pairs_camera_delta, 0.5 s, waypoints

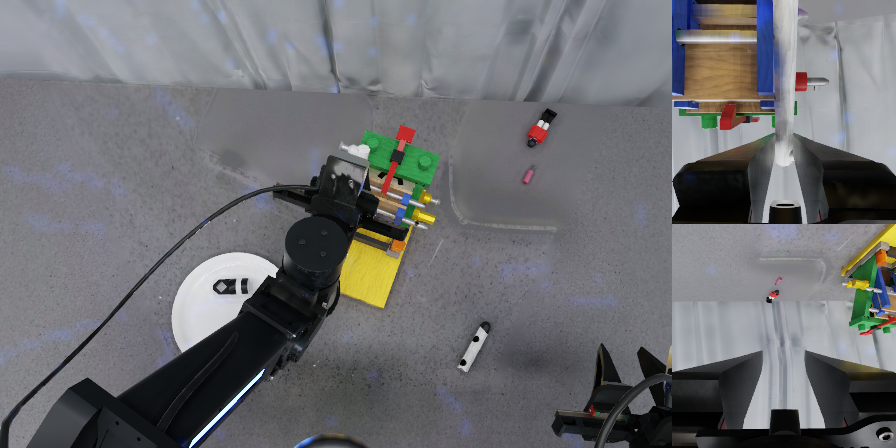R 280 131 474, 8 -58 81, -100 -8 4, 37. L 29 -73 636, 33 -78 53, -94 -33 10, 14. Camera 768, 0 -31 -95

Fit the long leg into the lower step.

R: position x=+0 y=+0 z=+0 grip=+1 | L: position x=+1 y=+0 z=+0 rotation rx=-0.2 ry=+0.1 rz=+0.0 grip=+18
